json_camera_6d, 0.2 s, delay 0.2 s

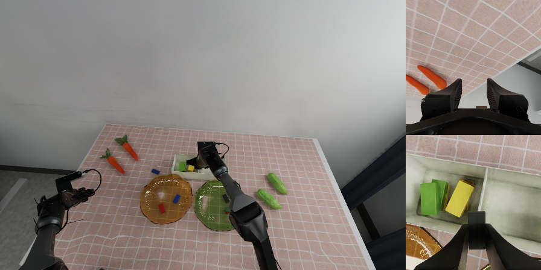R -16 148 944, -17 35 92, 98 -3 19, 17. L -509 252 788, -27 18 95, -90 31 -32, 36. Camera 903, 3 -68 -73
{"right": {"position": [-0.016, 0.148, 0.944], "rotation": [-0.090, -0.935, 0.342, 0.982, -0.026, 0.189], "gripper": 0.017}, "left": {"position": [-0.509, 0.252, 0.788], "rotation": [0.354, 0.932, -0.077, -0.895, 0.314, -0.316], "gripper": 0.036}}

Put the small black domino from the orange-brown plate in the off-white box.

{"right": {"position": [0.020, 0.127, 0.979], "rotation": [0.036, -0.953, 0.299, 0.989, 0.076, 0.124], "gripper": 0.003}, "left": {"position": [-0.509, 0.252, 0.788], "rotation": [0.353, 0.932, -0.078, -0.895, 0.313, -0.318], "gripper": 0.036}}
